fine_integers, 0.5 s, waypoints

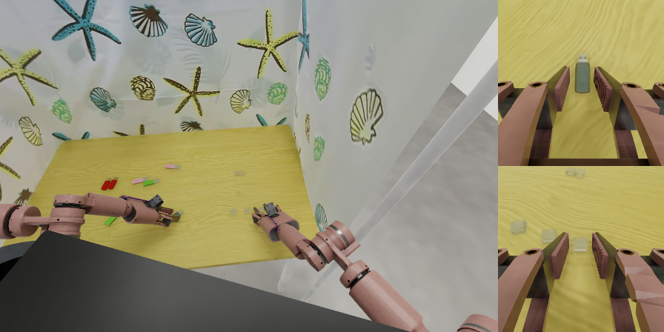R 459 79 18, 62 44 -65, 59 -81 1, 28. L 362 358 21, 44 -25 -86, -50 -87 0, 30. Base. Head 15 50. Camera 59 18 728, 62 16 -77, 25 -97 0
45891,7870,1834,-25125,-8208,-11663,2832,36218,35843,2129,28096,-7460,7603,3037,0,0,0,2608,8725

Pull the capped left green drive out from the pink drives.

46053,7962,2052,-25052,-8199,-11747,3088,36218,35843,2129,28177,-7532,7498,3130,-3,-1,1,2607,8696
